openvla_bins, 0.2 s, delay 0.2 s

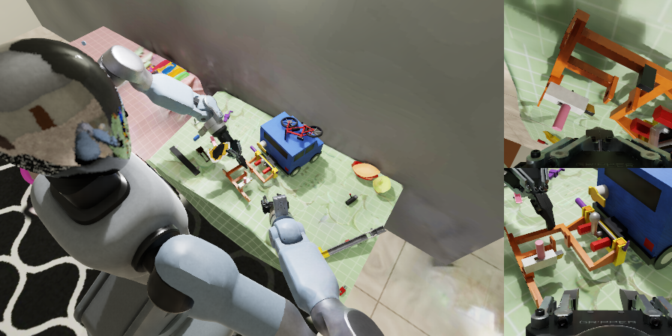R 73 104 1124, -9 -29 95, 99 -14 5, 44. L -25 -4 1233, 58 79 17, 50 -52 69, 0. Camera 1122, 0 -55 -84

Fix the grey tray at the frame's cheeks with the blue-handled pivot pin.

140 138 123 128 137 141 111 120 126 132 119 118 119 0
